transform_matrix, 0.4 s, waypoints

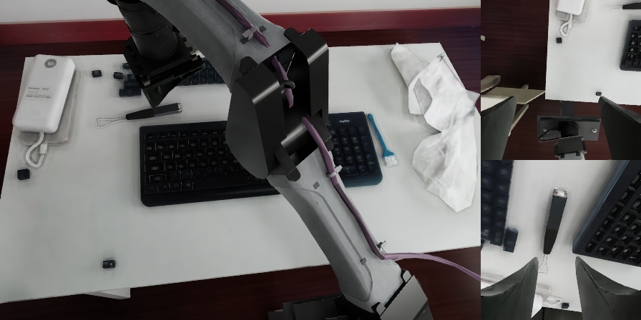R 400 50 76, 2 -13 -99, -95 -32 2, 38. L 272 276 316, 48 1 -88, 3 -100 0, 87. Camera 45 -1 558, 40 -14 -91, -16 -98 8
right matrix: 0.323 -0.946 0.023 0.400 -0.938 -0.323 -0.126 0.050 0.126 0.019 -0.992 0.076; gripper: 0.038
left matrix: 0.876 0.032 0.481 0.272 0.030 -0.999 0.011 0.276 0.481 0.005 -0.877 0.316; gripper: 0.087

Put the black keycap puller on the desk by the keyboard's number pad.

right matrix: 0.243 -0.969 0.037 0.406 -0.965 -0.246 -0.096 0.059 0.102 -0.013 -0.995 0.082
